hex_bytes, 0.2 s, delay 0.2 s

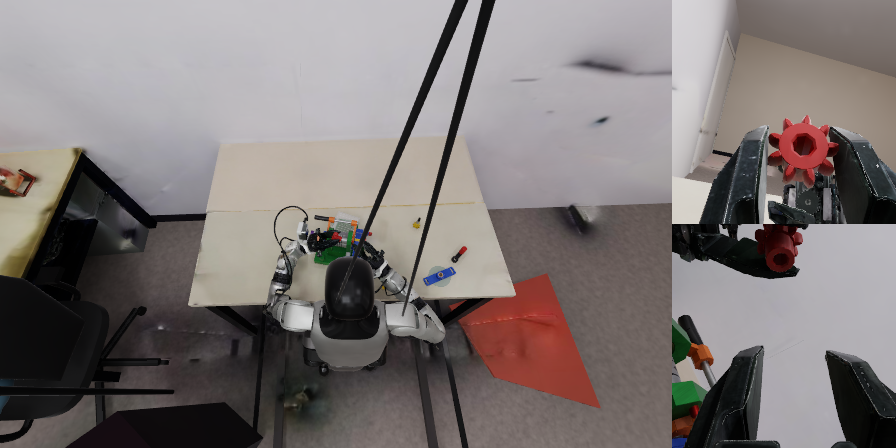R 64 904 431, -69 -37 62, 51 -86 4, 32. L -9 862 438, 86 -51 3, -10 -23 -97, 30. Camera 1119, -1 87 49, 100 1 0

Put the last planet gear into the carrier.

8607FA82E7F38877D49B9800800800800800800FE3
